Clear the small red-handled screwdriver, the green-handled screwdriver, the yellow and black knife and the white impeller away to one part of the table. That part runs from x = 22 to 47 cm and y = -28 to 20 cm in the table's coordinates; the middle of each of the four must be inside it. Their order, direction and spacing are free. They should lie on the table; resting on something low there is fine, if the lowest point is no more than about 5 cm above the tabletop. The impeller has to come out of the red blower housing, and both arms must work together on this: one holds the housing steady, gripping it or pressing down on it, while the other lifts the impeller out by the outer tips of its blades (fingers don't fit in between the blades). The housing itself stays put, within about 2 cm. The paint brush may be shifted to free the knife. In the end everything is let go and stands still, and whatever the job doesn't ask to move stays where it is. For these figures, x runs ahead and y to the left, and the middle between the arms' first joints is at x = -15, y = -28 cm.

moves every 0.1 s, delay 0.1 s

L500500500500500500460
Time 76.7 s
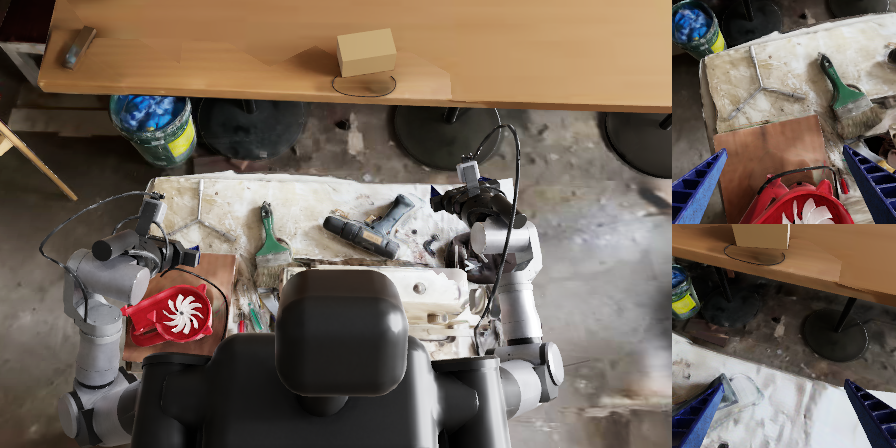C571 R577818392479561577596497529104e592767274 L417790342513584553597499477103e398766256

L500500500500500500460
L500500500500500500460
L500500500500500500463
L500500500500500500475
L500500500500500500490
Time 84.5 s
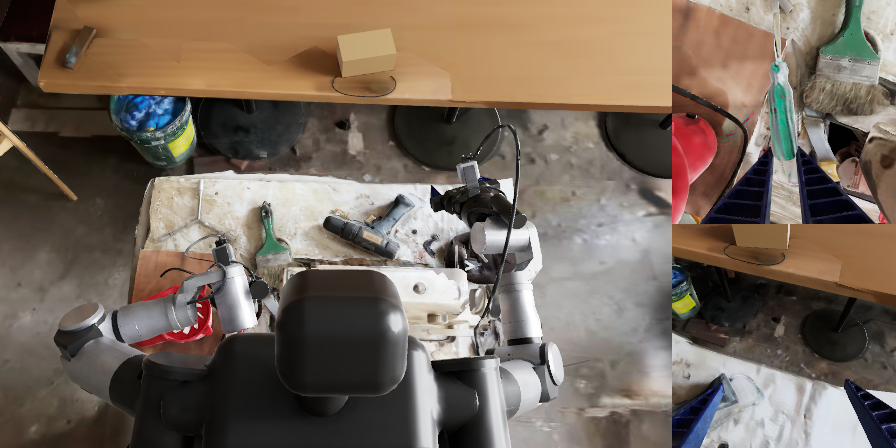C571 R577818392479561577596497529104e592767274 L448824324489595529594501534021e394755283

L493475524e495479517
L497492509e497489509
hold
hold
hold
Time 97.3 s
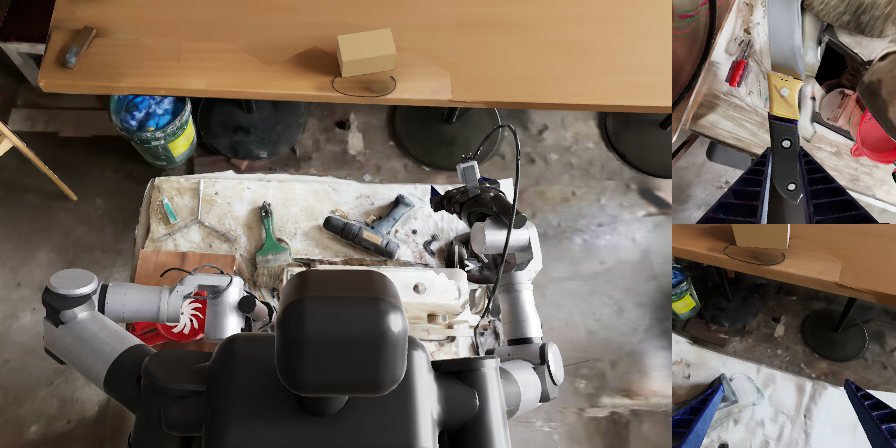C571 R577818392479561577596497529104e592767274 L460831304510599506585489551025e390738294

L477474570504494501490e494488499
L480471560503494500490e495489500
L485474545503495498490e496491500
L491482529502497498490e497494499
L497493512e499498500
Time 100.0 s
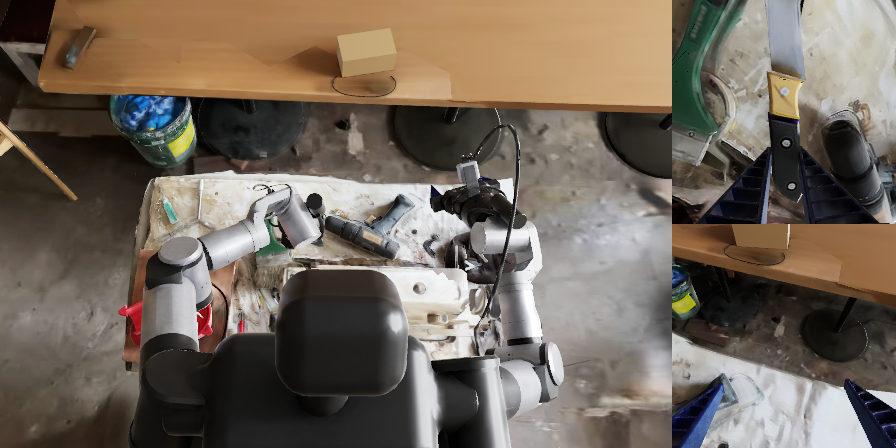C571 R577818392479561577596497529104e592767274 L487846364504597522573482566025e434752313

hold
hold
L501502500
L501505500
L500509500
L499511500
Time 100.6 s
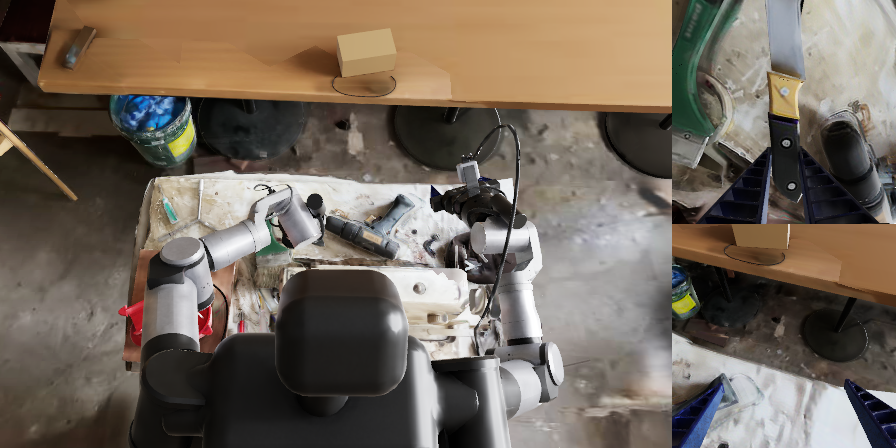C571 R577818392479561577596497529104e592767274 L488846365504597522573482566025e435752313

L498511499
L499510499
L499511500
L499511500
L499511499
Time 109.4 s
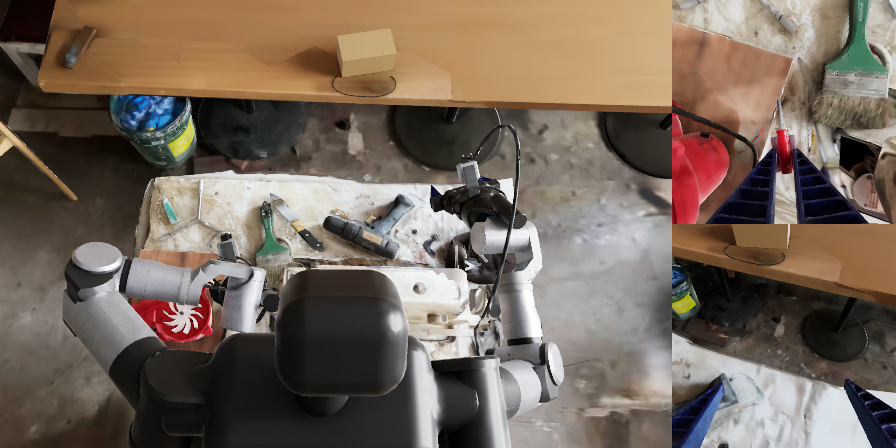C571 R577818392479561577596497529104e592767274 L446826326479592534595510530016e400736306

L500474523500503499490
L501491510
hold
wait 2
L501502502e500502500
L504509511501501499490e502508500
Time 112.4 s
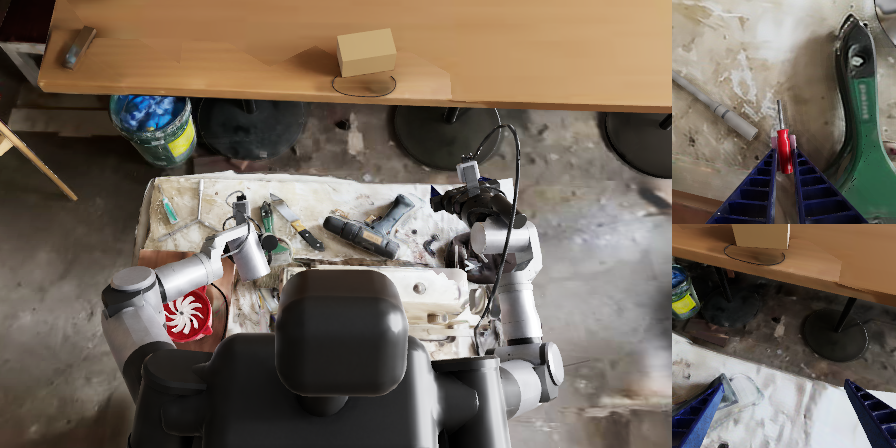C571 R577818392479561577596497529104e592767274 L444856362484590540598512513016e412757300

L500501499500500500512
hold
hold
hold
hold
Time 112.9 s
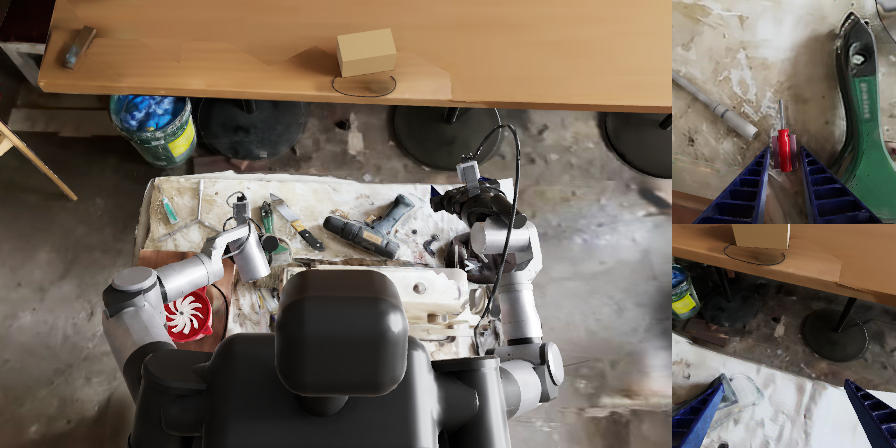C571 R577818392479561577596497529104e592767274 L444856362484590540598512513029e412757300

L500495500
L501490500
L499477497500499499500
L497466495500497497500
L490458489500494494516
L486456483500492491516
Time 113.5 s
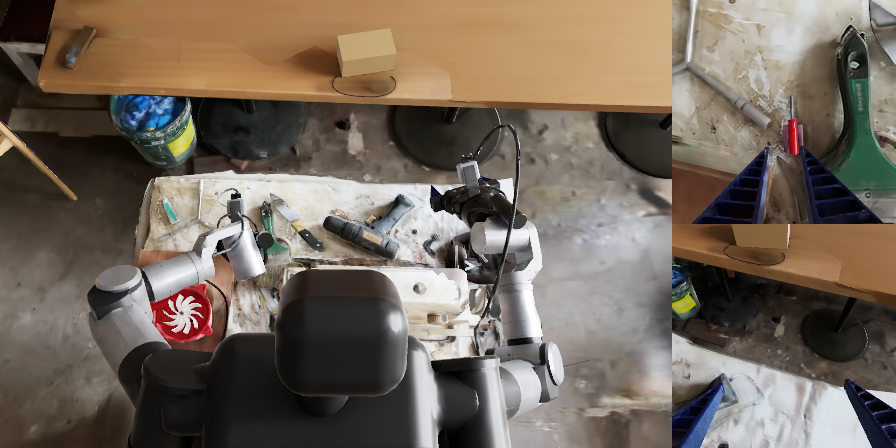C571 R577818392479561577596497529104e592767274 L443846360485591539598509517032e405752299

L481456480500491491522
L482456479501491491514
L482455479501491491519
L482456479500492490513
L483455480501492490519
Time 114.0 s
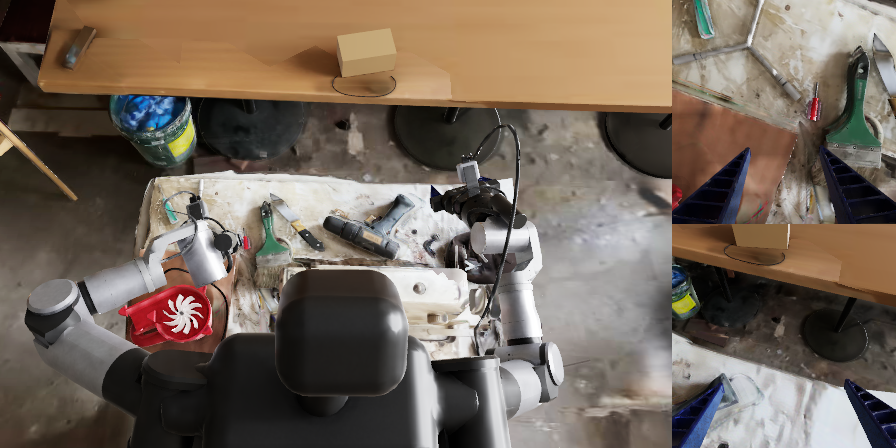C571 R577818392479561577596497529104e592767274 L433823349494593537594493534065e387736289

L481455480501491491513
L482456479501491491519
L481456481501491491513
L489475488500495495507
L496493497
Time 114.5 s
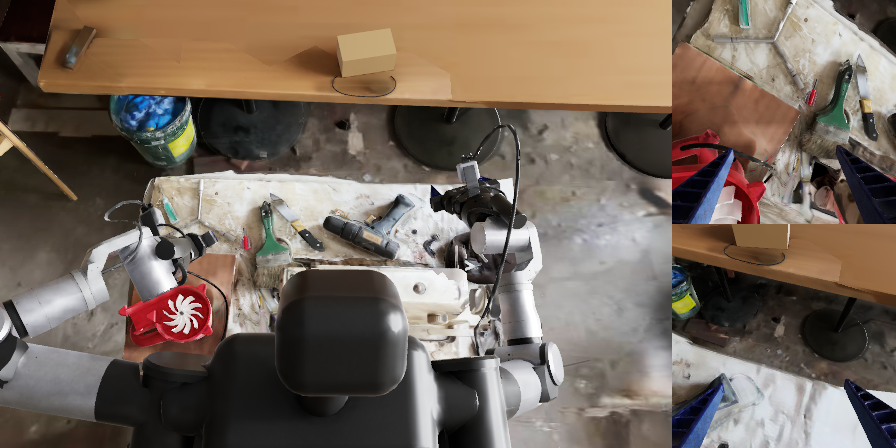C571 R577818392479561577596497529104e592767274 L423802339503592538585478548092e376710274

L502500499
hold
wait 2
L500501498499499499500e500502499
L497505490496494499500e499506497
L493511480491488498500e498512495
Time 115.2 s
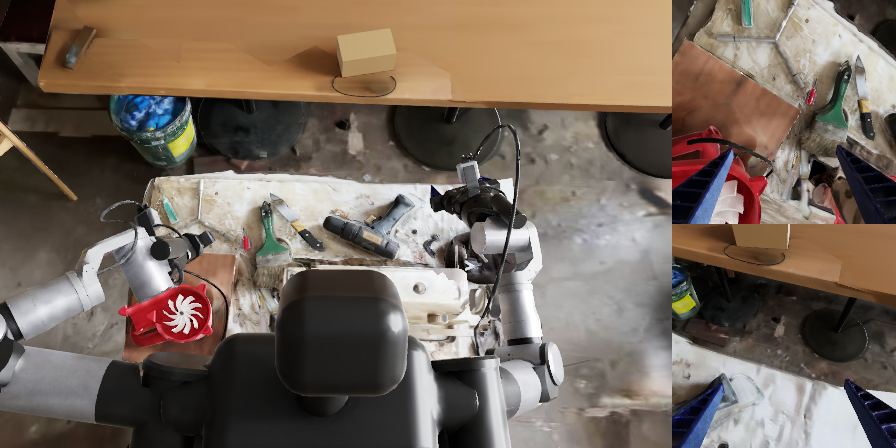C571 R577818392479561577596497529104e592767274 L423801338503593537583477550092e376708272

L490514471487483497500e497517491
L485513464485479497500e496519485
L483511459484478497500e496518480
L483508458485478498500e497516478
L483505461486480499500e498513478
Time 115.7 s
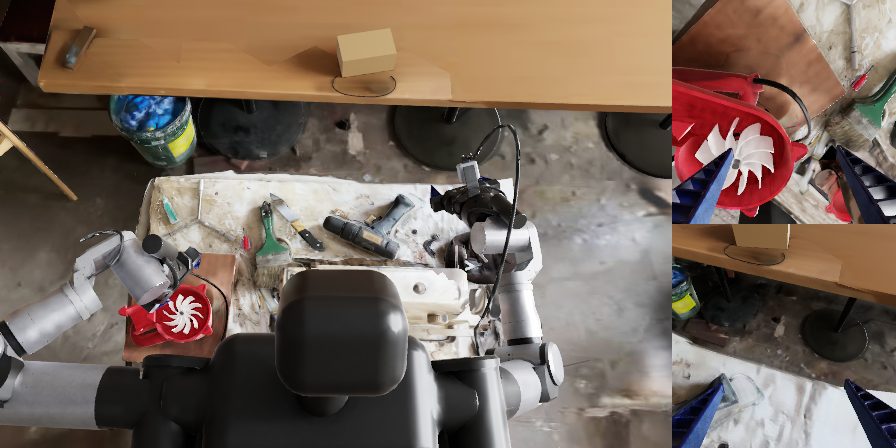C571 R577818392479561577596497529104e592767274 L418807320500599513560490579092e374716266

L486503468489484499500e499509481
L490501480493490499500e499504487
L495500492497496500500e500501494
L497500499
hold
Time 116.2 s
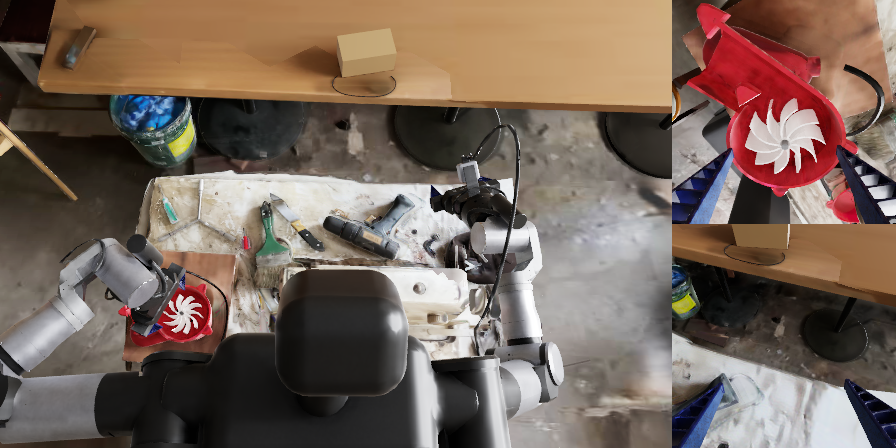C571 R577818392479561577596497529104e592767274 L413808309500600499544501590092e374719260

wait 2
R495499501e499500501
R480497505501497502500e497500505
R457494510502492504500e494501511
R435490513503489505500e490501517
R416486513504487506500e487501522
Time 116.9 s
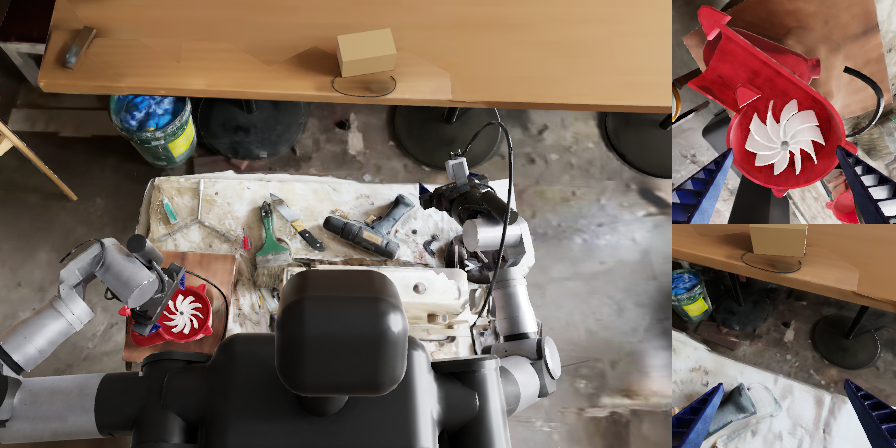C571 R565816394472559576594500535104e590767277 L413808309500600499544501590092e374719260

R400481510504484507500e484500525
R387477503504481507500e481498529
R378473493504479508500e479496531
R373471480504476507500e477494532
R373471467504475506500e475491533
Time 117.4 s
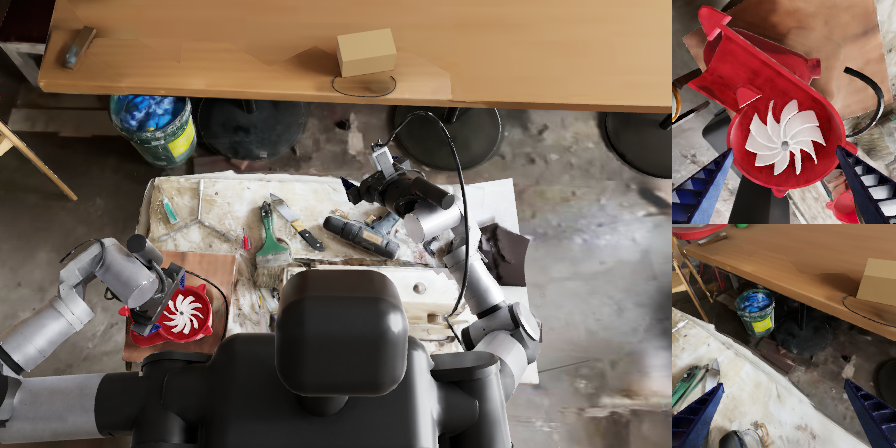C571 R511805394442548566577507563104e581766290 L413808309500600499544501590092e374719260

R377474454504474505500e473488532
R384479441503473503500e472486531
R396485430503473501500e471483530
R410491423503474499500e472481528
R425501418502475496500e472480525
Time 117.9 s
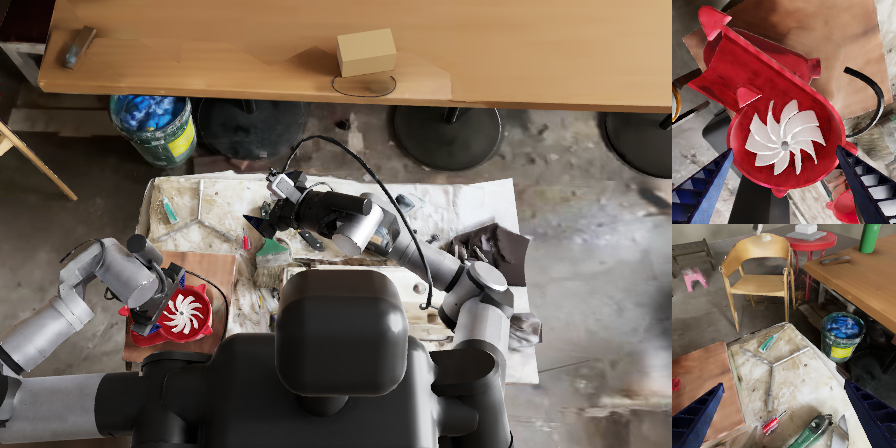C571 R453794366415541535541507591104e567759306 L413808309500600499544501590092e374719260

R442508418502476495500e473480522
R458515421502478494500e475480519
R473522429502480492500e477480516
R484525436502482491500e478480514
R495525447502485492500e482482511
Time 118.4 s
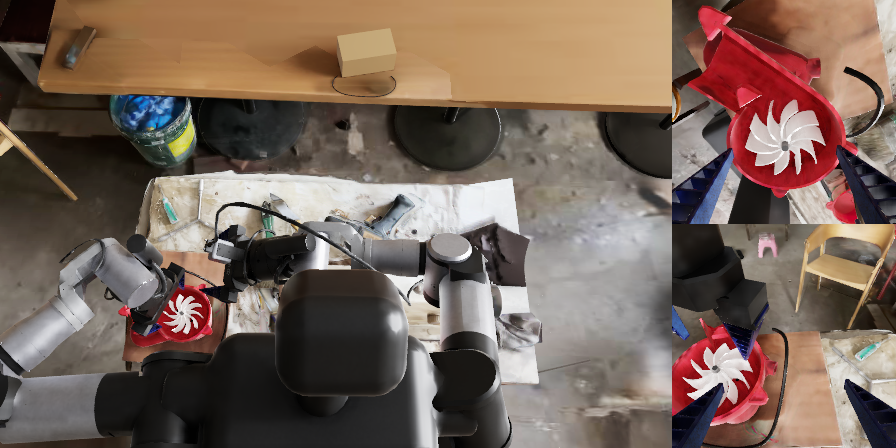C571 R430801327413549502503502600104e554749316 L413808309500600499544501590092e374720260

R501524458502487493500e485485508
R504521468502490493500e487488506
R505516478502494495500e490490504
R504510487501496497500e495494503
R502505494e497498501
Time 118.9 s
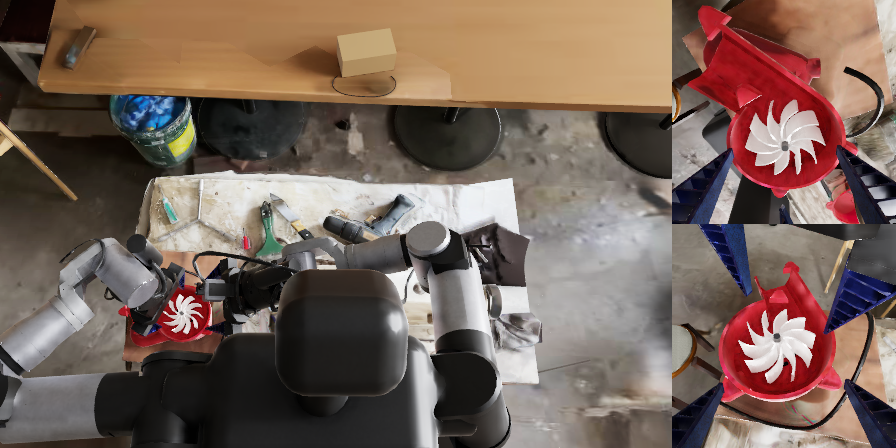C571 R431811310420558489486500599104e548743319 L413808309500600499544501590092e374720260

hold
hold
hold
hold
R500501500500500500460
R500501500500500500460
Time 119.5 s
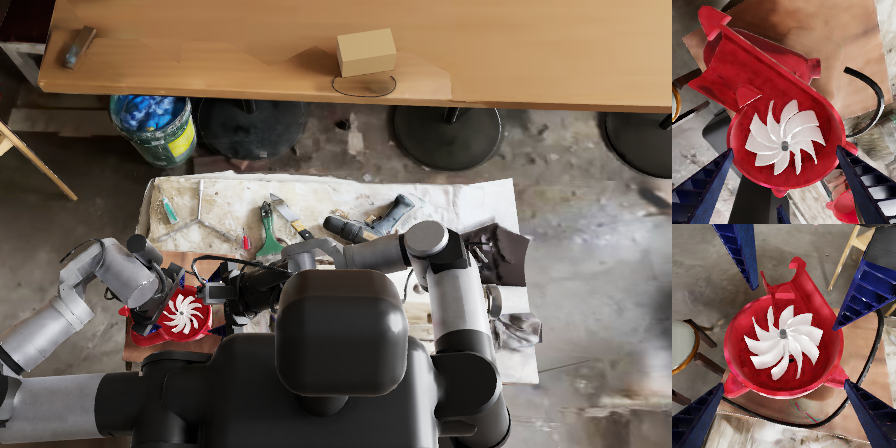C571 R431812309420559488485500599098e547742320 L413808309500600499544501590092e374720260

R500502500500500500460
R500502500500500500460
R500503500500500500460
R500503499500500500460
R500503499500500500472
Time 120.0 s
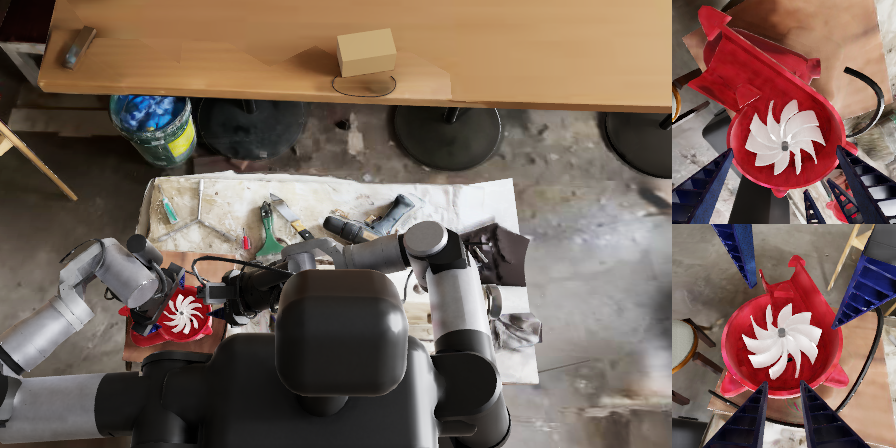C571 R431812309420559488485499599021e547742319 L413808309500600499544501590092e374720260

R500503499500500500488
R500503500
R500502500
R500503500
R500504499
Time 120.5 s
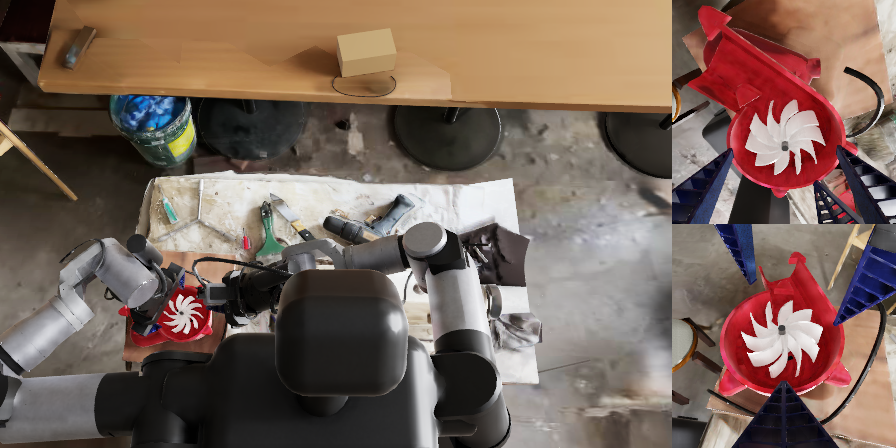C571 R431813309420559488485499599000e547743319 L413808309500600499544501590092e374720260

R501505499
R500505499
R500505500
R501506500
R502507500
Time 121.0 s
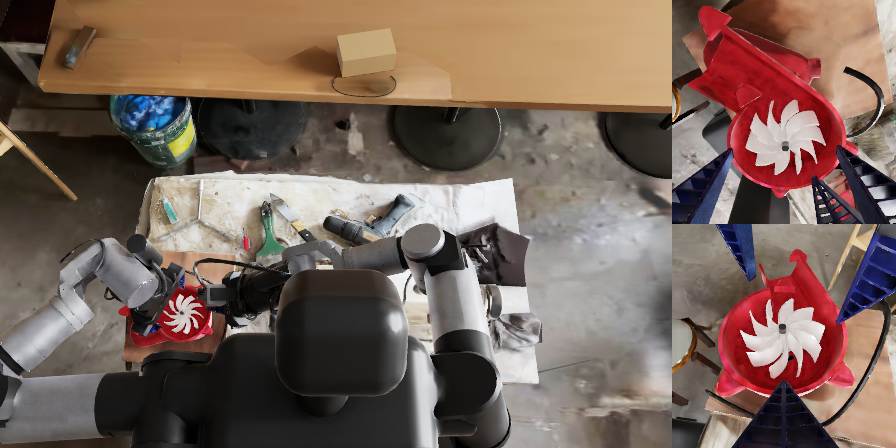C571 R430815309420559488485499599000e546744319 L413808309500600499544501590092e374720260

R502508499
R502508499
R503509499
R504509499
R505508500
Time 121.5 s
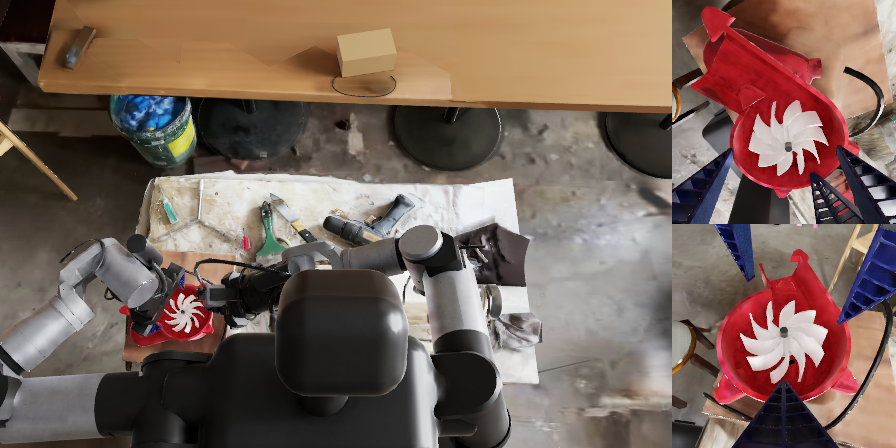C571 R429816309419558488485499599000e546744318 L413808309500600499544501590092e374720260

R500500500500500500500
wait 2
R501502500
R501502500
R501502500 L503502499
R501502500 L505504499
R501502500 L508505497
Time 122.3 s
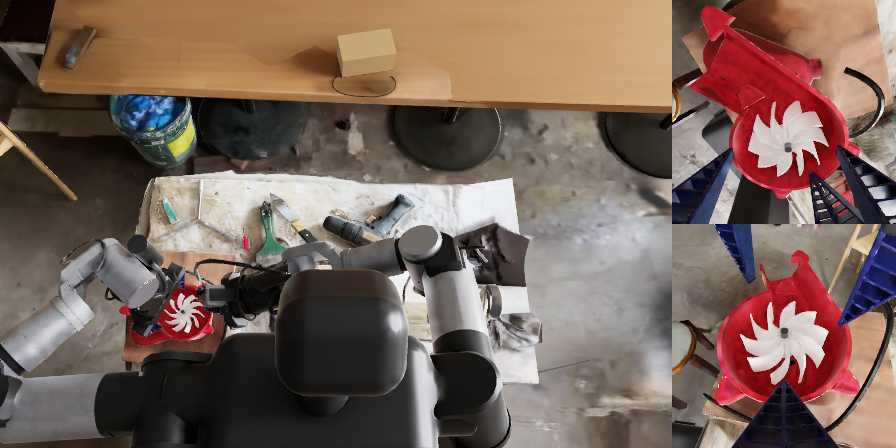C571 R429816309419557488485499599000e546745318 L413809309499600500543501590092e374720260

R501501500 L509506497
L509507497
L509508498
L506508498
L503509499
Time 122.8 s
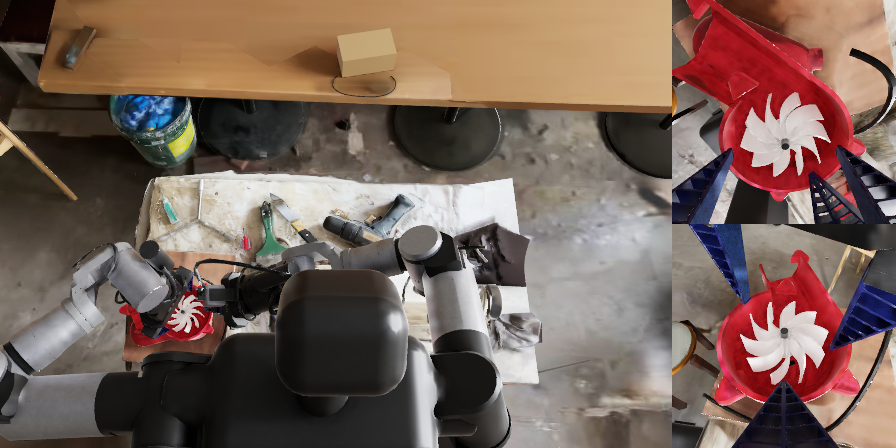C571 R429816309419557488485499599000e545745318 L417812308499600500543501590092e375725261

L501509499
L501509500
L501509500
L501510501
L501507500
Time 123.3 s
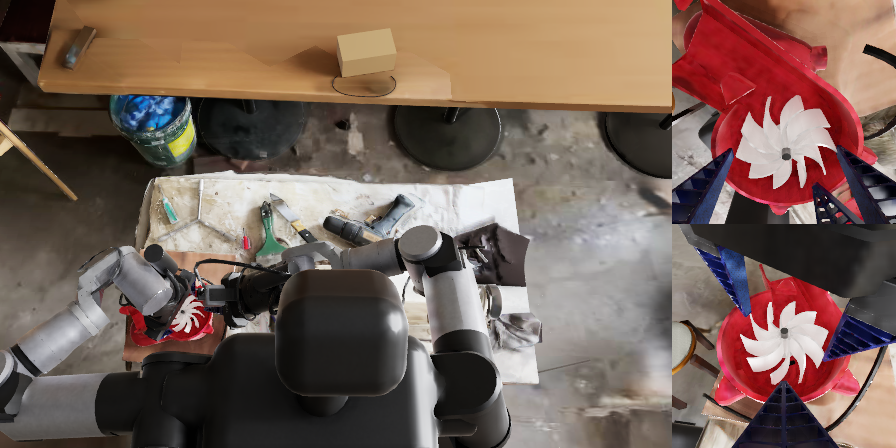C571 R429816309419557488485499599000e545745318 L417817307499600499544501590092e375728260

L501505500
L501503500500500500460
L501501500500500500460
L500500500500500500460
L500500500500500500460
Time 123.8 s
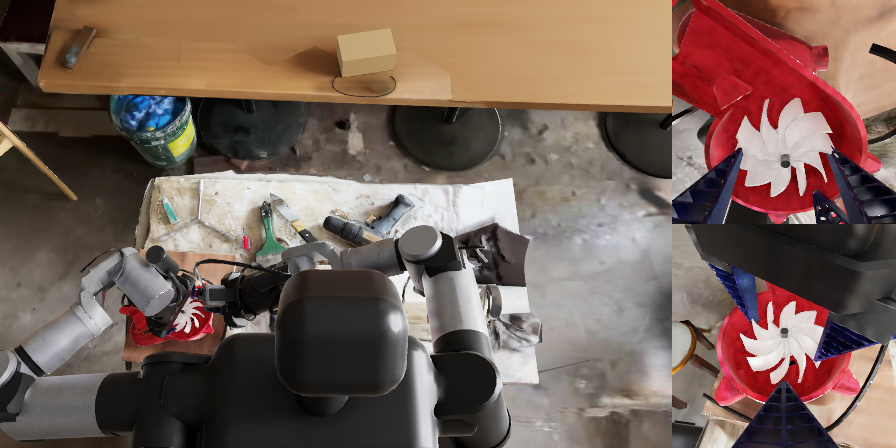C571 R429816309419558488485499599000e545745318 L417819307500600499544501590076e376730260

L500500500500500500460
L500500500500500499460
L500497500
L500494500
L501486501
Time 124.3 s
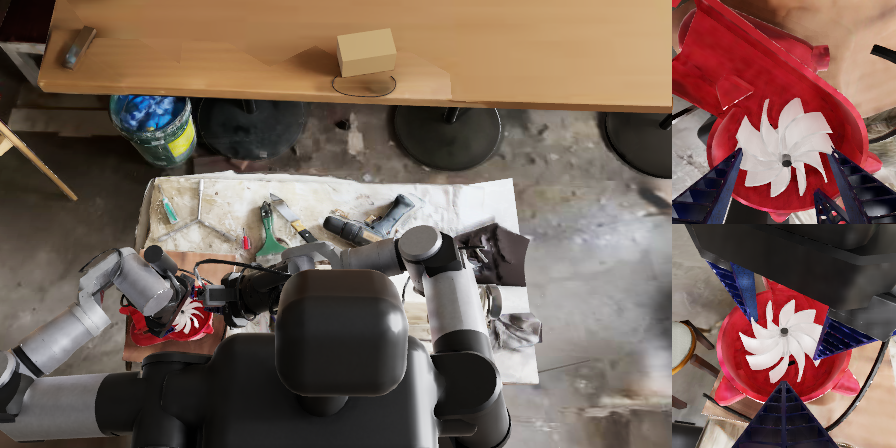C571 R429816309419558488485499599000e545745318 L417818307500600499544501590076e375730260

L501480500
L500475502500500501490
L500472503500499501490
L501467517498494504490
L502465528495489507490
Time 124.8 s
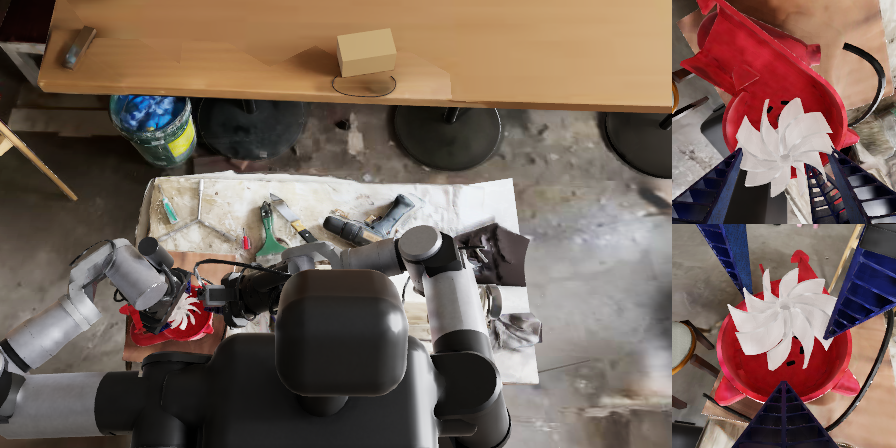C571 R429816309419558488485499599000e545745318 L417806308499600497541503591076e375723264

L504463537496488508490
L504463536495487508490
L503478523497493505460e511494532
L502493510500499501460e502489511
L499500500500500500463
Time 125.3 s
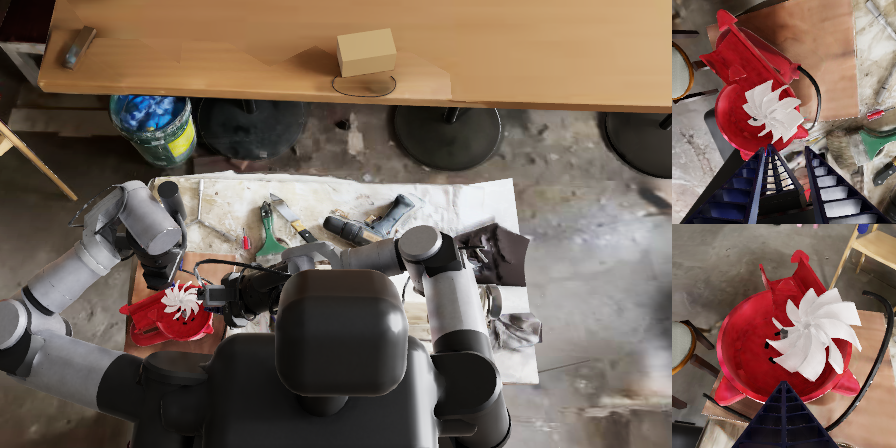C571 R429816309419558488485499599000e545745318 L418792321489599489523514596031e380725283

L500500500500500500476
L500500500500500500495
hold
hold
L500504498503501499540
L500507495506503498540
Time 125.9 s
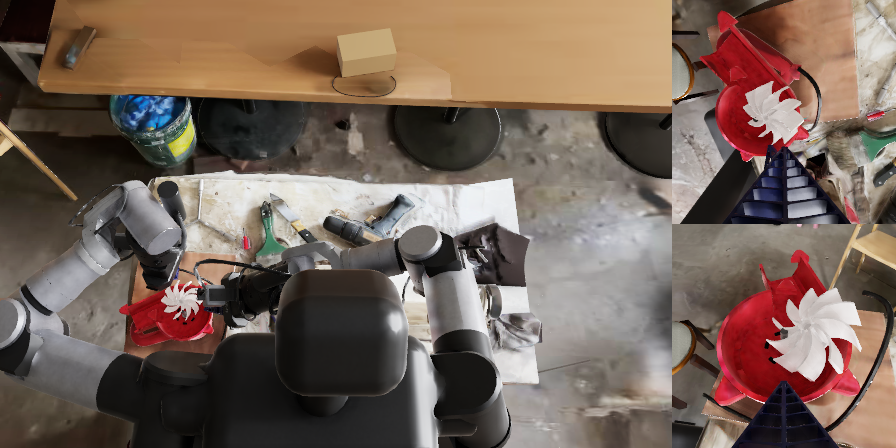C571 R429816309419558488485499599000e545745318 L418792321489599488523514596000e380724283

L499510492508504497540e489475476
L499511492509504497540e489469473
L498512490509505498540
L500508492506504498536
L500508491506503498520
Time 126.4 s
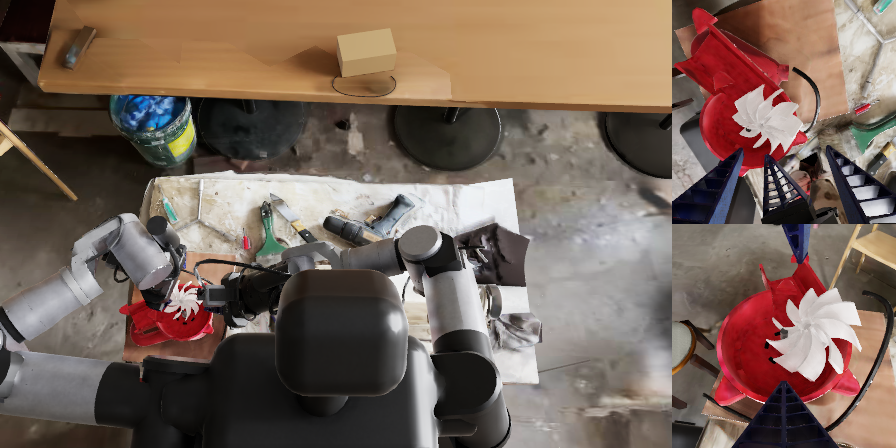C571 R429816309419558488485499599000e545745318 L418797319494600505530497595080e375711271

L500509493508503497508
L500511489507504497500
L499509491506504498500
L500509490505503498500
L500509490504503498500
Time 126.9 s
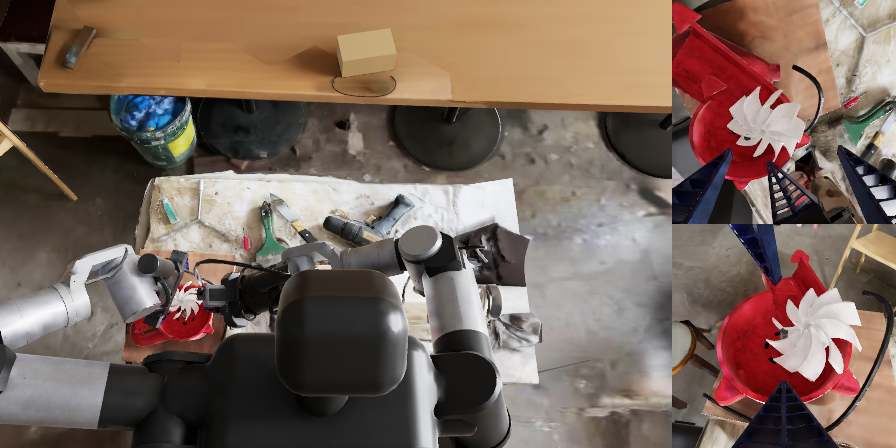C571 R429816309419558488485499599000e545745318 L418801317499598520535482592094e378691268

L500508490503503498500
L500506493504502498500
L501506494504502498500
L501505493503502499500
L501504495502501499500
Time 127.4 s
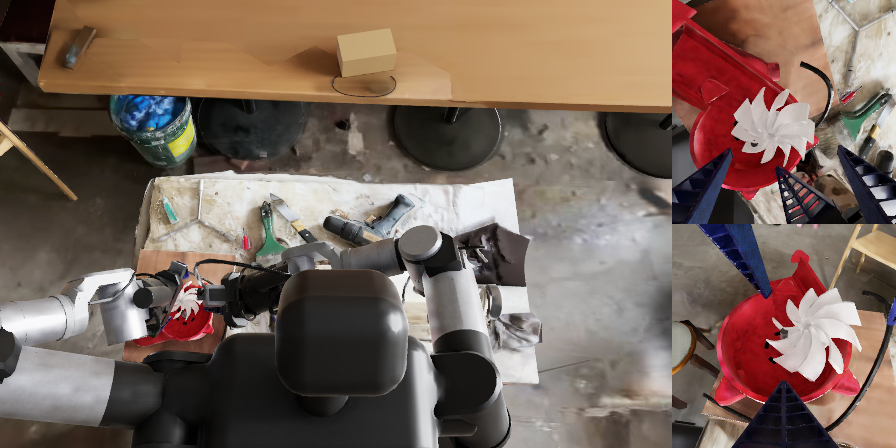C571 R429816309419558488485499599000e545745318 L417805314502596528539473588094e381684269

L502503496502501498500
L501503497503501498500
L500503496502501499500
L501503496502501499500
L502503497
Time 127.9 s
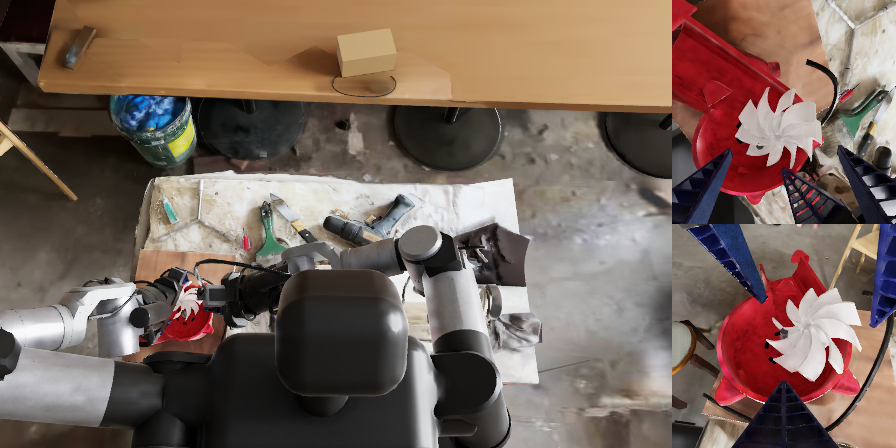C571 R429816309419558488485499599000e545745318 L417807313504595532540469586094e381685268

L502503496502501499500
L502502498
L502503497502501498500
L501503498
L500503496501500499500
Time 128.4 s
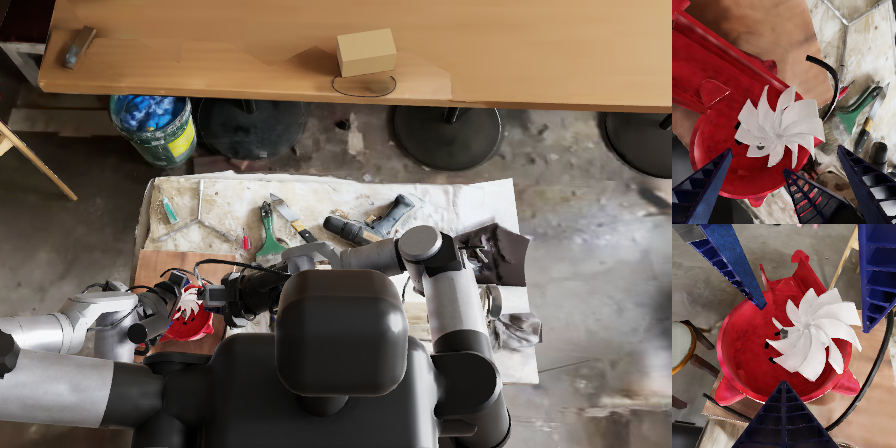C571 R429816309419558488485499599000e545745318 L417808312507593536541464584094e380686267

L501502498502501499500
L501503497502501499500
L501503497502501499500
L500502498
hold
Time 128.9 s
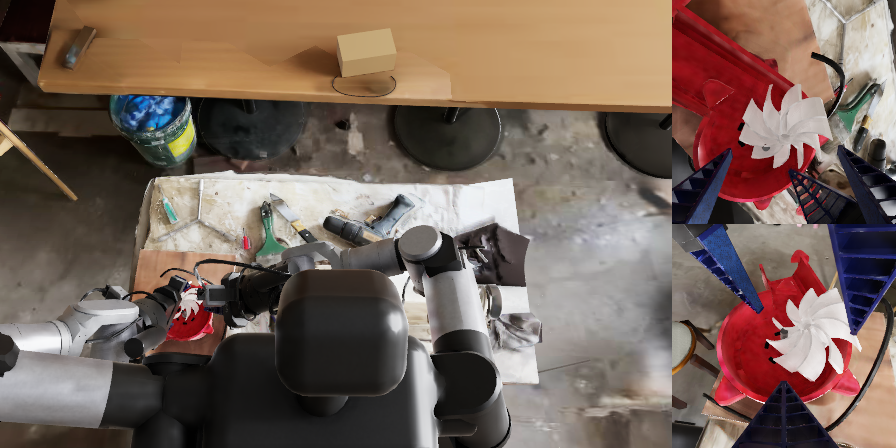C571 R429816309419558488485499599000e545745318 L417809311508592539542461582094e379687266

hold
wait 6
L500502501
L500504502
L500504503
L499504503
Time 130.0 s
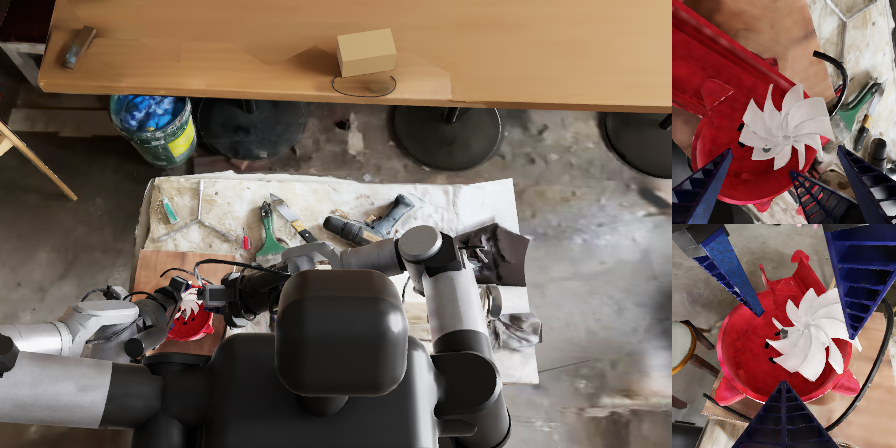C571 R429816309419558488485499599000e545745318 L418810311509592539542461582094e378689266

L499504503
L499503502
L499503502
L499503502
L499503502
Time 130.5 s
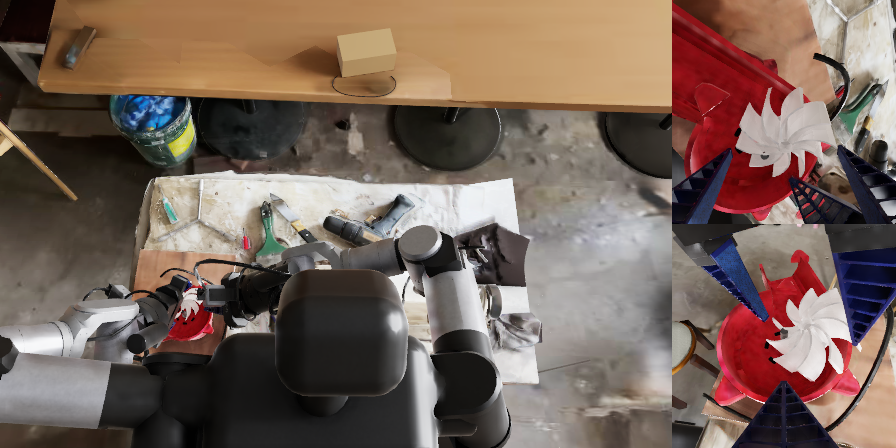C571 R429816309419558488485499599000e545745318 L418812312509592539542461582094e377692265

L499503502
L499503502
L498503502
L498503502
L499502502
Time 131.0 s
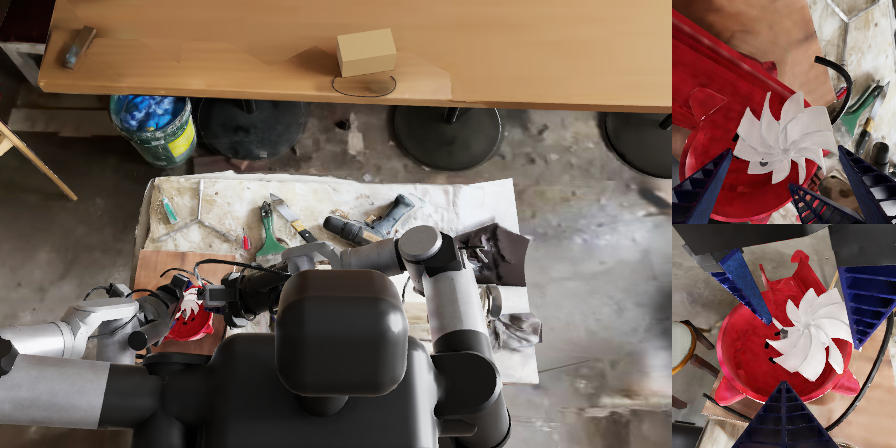C571 R429816309419558488485499599000e545745318 L417814313509591539542461582094e377694265

L500502502
L499503502
L499502502
L499502502
L499502503
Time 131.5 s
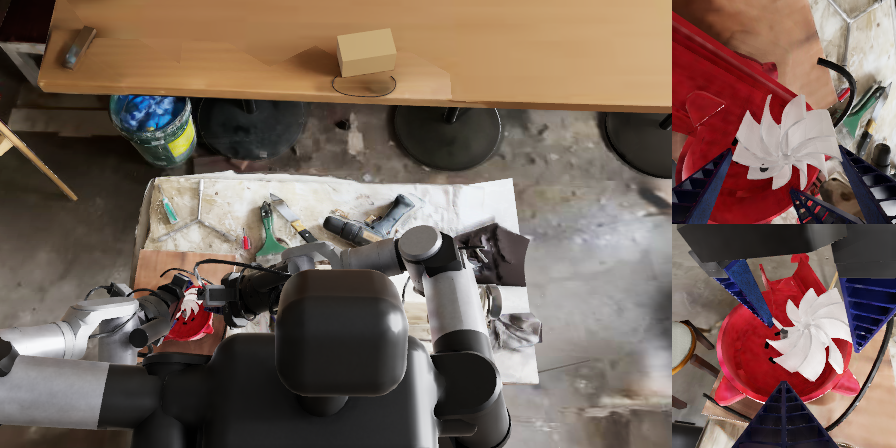C571 R429816309419558488485499599000e545745318 L417815313509592539542461582094e376696265

L499501502
L499500502501500500460
L499500501501500500460
L499501499500500500460
L500501499500500500460
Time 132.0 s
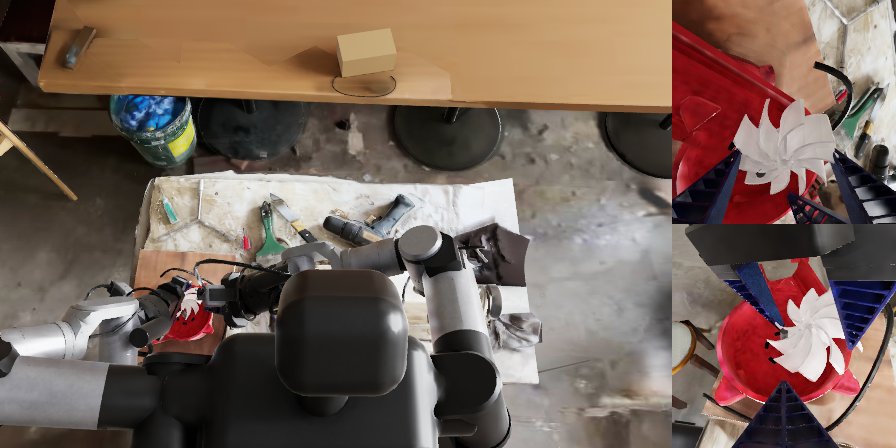C571 R429816309419558488485499599000e545745318 L417815314509591540542460582077e376697265

L500500499500500500460
L500500499499500500460
hold
hold
hold
